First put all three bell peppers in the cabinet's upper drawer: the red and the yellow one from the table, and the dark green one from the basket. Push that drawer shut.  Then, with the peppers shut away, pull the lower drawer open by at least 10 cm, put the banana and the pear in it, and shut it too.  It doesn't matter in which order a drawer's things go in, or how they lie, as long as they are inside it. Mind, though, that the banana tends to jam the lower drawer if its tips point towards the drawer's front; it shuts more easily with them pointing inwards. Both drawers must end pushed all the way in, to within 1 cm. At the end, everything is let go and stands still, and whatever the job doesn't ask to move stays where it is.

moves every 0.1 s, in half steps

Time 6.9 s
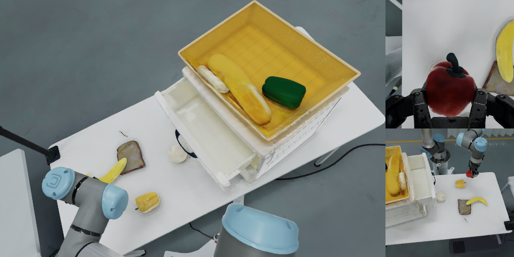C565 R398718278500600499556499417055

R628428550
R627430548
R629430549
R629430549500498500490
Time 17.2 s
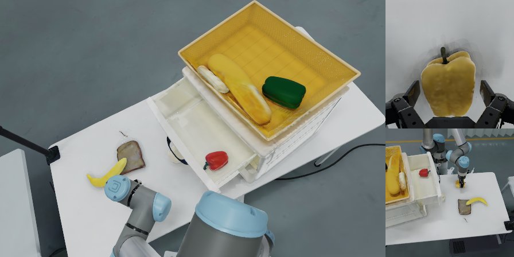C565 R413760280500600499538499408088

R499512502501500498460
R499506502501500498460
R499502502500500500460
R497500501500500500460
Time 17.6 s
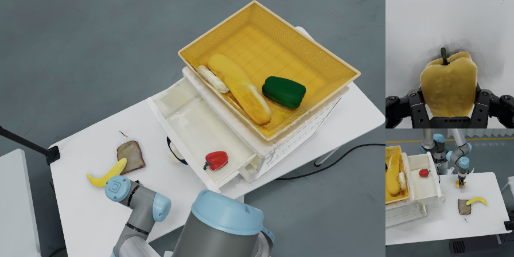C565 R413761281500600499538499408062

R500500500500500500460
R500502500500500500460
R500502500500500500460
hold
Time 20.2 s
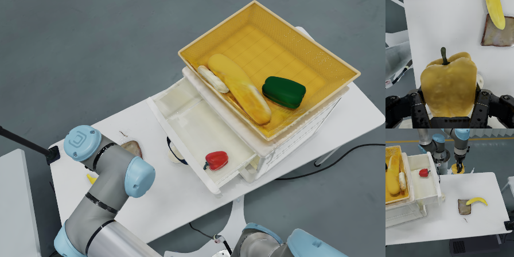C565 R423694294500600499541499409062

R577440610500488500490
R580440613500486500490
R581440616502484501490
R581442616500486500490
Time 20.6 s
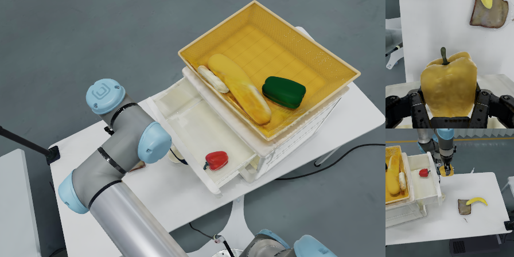C565 R438683315500600499549499413062

R581442616500486500490
R580442613500488500490
R579442611500488500490
R568454595500492500490
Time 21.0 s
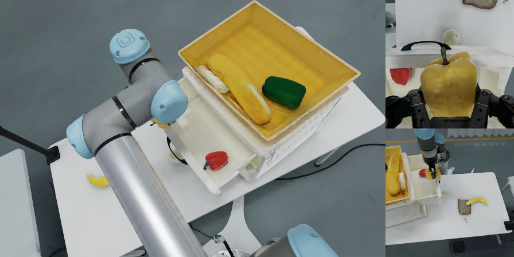C565 R452672335500600499556499417062

R560466584500494500490
R542494562
R532514549
R519556529
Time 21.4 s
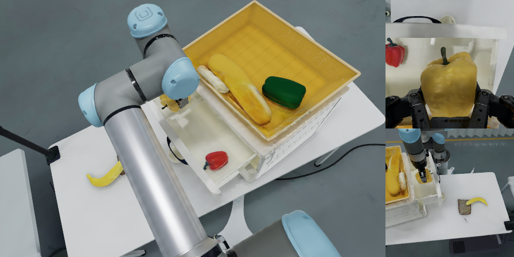C565 R460672346500600499557499418062

R512582518
R504620506
R503636503
R502640501
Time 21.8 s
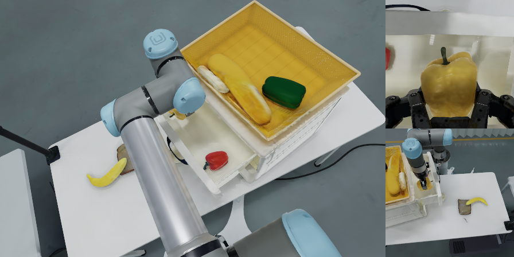C565 R461693347500600499557499418062

R502632501
R500606500
R500586500
R499560502
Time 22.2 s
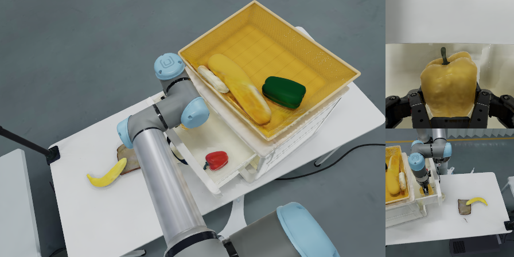C565 R461712347500600499557499418062

R499550502
R499534502
R500528500
R500514500500498500517
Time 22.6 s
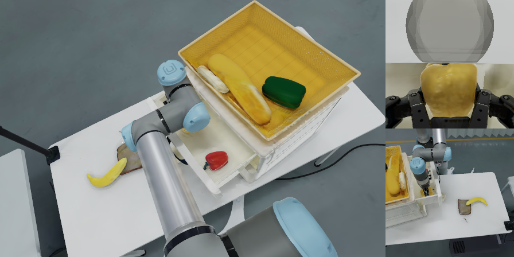C565 R461718347500600499557499418062

R500508500500498500517
R499502502500500500517
R499502502500500500513
hold
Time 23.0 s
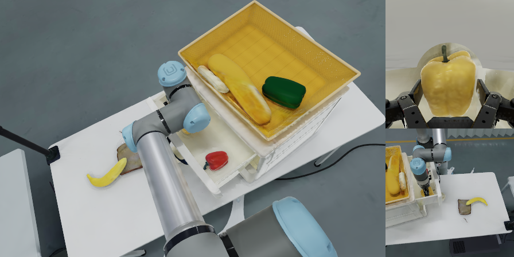C565 R461718347500600499558499418078

hold
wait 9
R500480500
R500462500
R501420498
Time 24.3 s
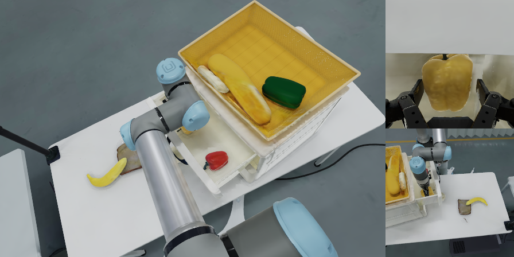C565 R461714348500600499558499419078

R501394498
R501364498500504500500
R501358498500506500500
R504350500498516499500
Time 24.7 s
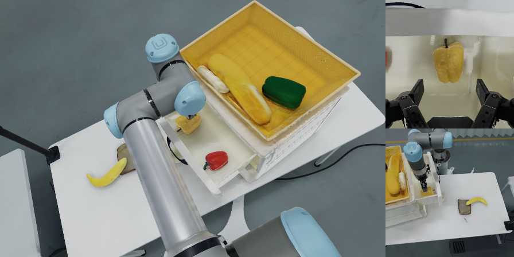C565 R461691348501600499556499417078

R507352498496520499500
R524364499494528498500
R537380499492528499500
R562404501492530499510
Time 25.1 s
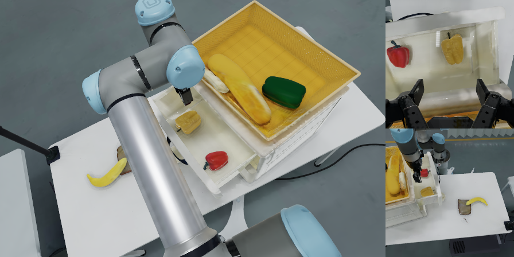C565 R465666348501600495541495409078

R577420500494530500510
R608446499494534498510
R625458500493536497500
R640480499490540498500
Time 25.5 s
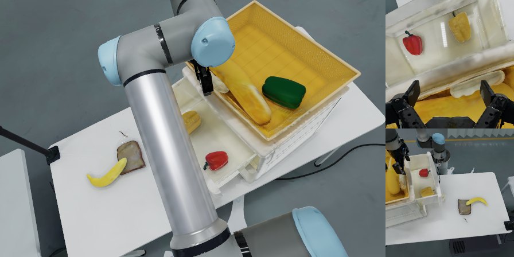C565 R485656348501600490521491403088

R644490501490540498500
R646498499490540498500
R647496502493536497500
R646500501493532497500
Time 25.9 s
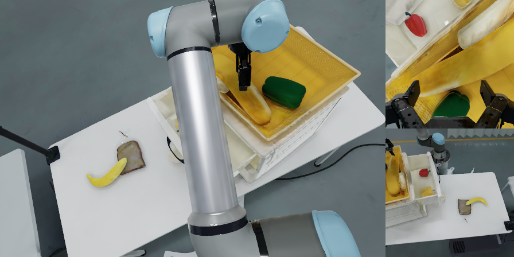C565 R512655348499599485497485401088

R644502501494528498500
R623508499494522500500
R606510499496516500500
R569516499498508499500
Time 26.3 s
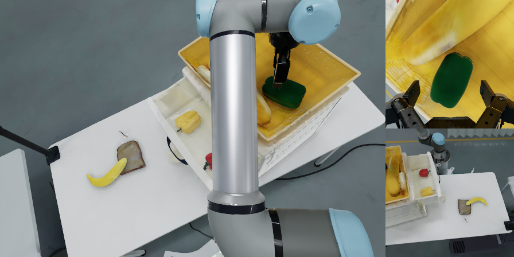C565 R533656348497598482484482403088

R546518497
R518514498
R508502497
hold
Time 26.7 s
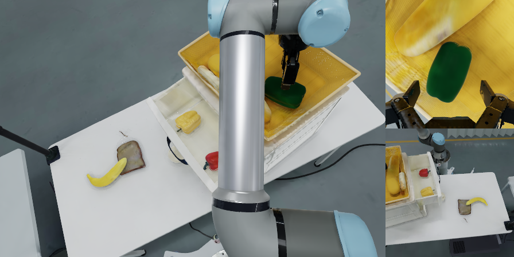C565 R537658348497598482483482403088

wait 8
R500516496
R500532494
R499554491
R498564488
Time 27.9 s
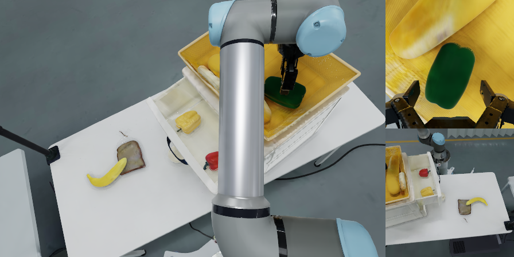C565 R537664347497598482483482403088

R498560488
R499550491
R500534496
R500526496
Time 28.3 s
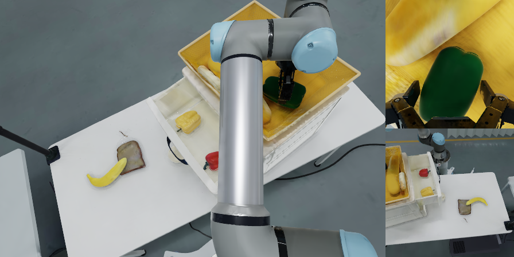C565 R537673345497598482483482403088

R499512497500502500460
R498506499499502502460
R500502500499500502460
R500504500497500501460
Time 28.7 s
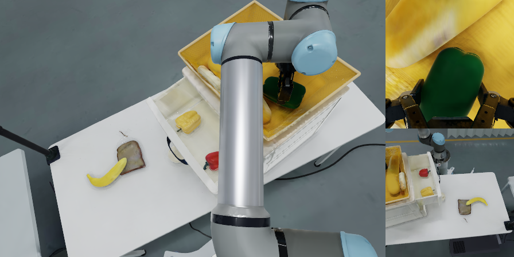C565 R537673345497598482483482403076

R502504501498500499460
R502504501500500500460
R500504500
R500504500
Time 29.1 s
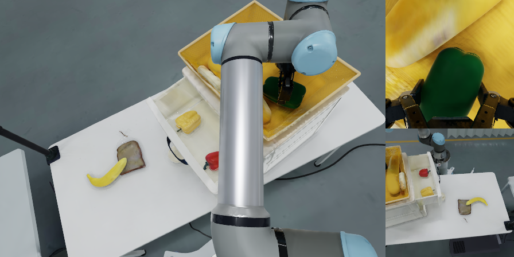C565 R537673345497598483483482403076

hold
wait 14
R501484503
R501464503
R497426507
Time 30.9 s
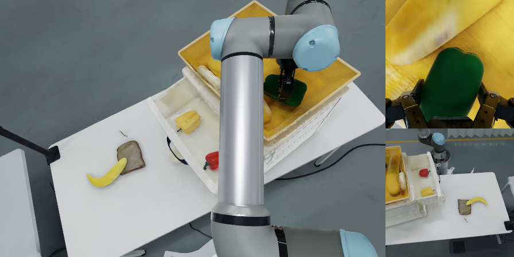C565 R537669345497598482483482403075

R493404506
R475404503500498500490
R460422497500494500490
R430448486502486501490
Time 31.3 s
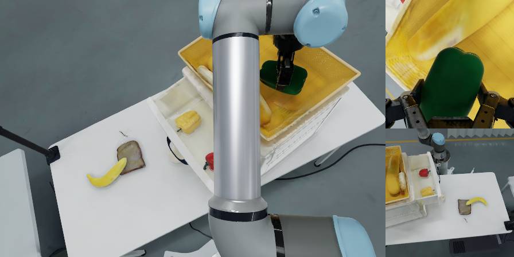C565 R532653345497598483485482403075

R414462479504480500490
R383482465508464501490
R370492460510454502490
R357502454512444503490
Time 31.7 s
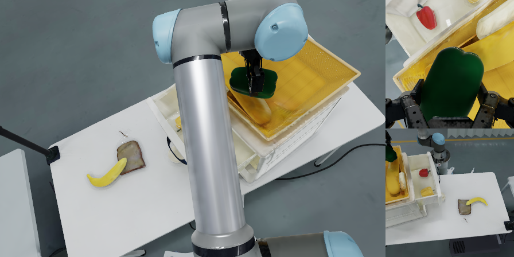C565 R510650339500599487509487401075

R357502454514442503490
R362506457514444503490
R370510460512448503490
R397528468510460502490
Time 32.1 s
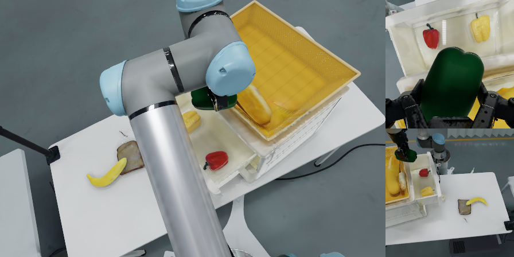C565 R486651331501600495542495409075

R416544473508466501490
R445572483506474502490
R458592488504476501490
R481622495502486501490
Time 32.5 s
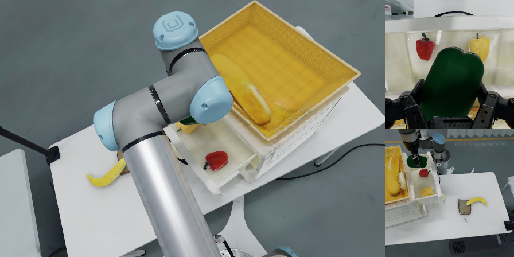C565 R475665328500600499556499417075

R491638496502494501490
R500650500
R500650500
R500640500
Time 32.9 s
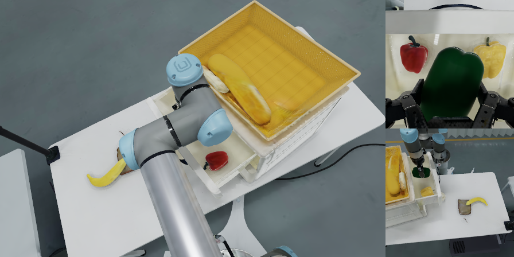C565 R475692328500600499557500418075

R500632500
R500606500
R500588500
R500560500
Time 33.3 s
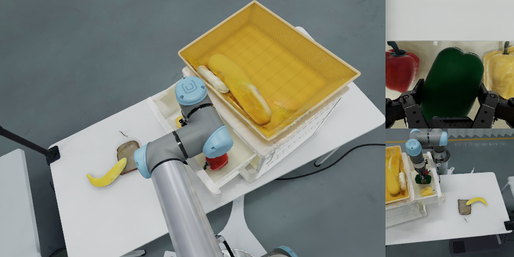C565 R475711328500600499557499418075

R500550500
R500534500
R500528500
R500516500500500500514
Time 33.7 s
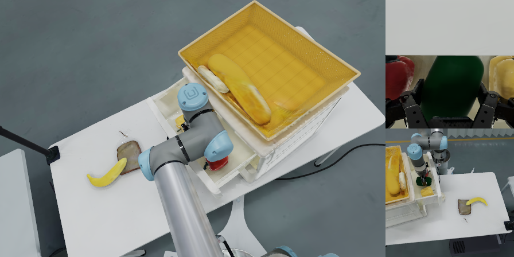C565 R475717328500600499557500418075

R500508500500500500513
R500502500500500500513
R499502502500500500510
hold
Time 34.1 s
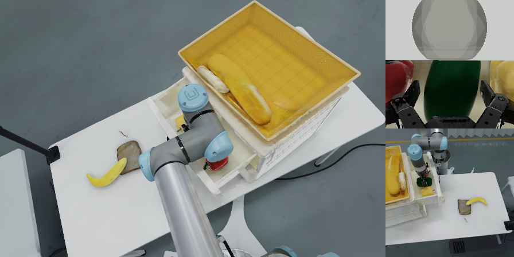C565 R475718328500600499557500418088

hold
hold
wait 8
R500480500
R500462500
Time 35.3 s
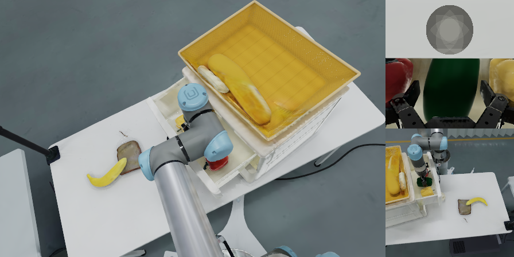C565 R475716328500600499557499418088

R501420498
R501394498
R497374497
R494374493
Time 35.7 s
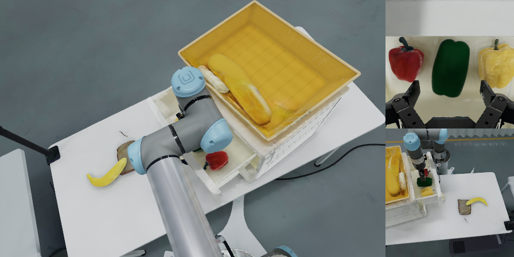C565 R475697328500600499558499418088

R485392479510520497460
R476414469519542497460
R471446459528562494460
R469464458530568495466
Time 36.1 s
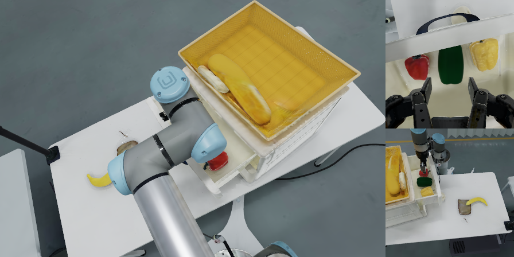C565 R470683322504599511533509406052

R469480458532572495481
R469488460532572495491
R470496460532572495500
R471500459531572493500
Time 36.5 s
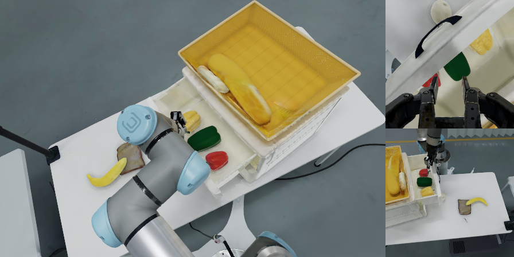C565 R465681315516595526489528405038

R474500457532572495500
R472500457532570495500
R469502453532572495500
R467506453533572493500
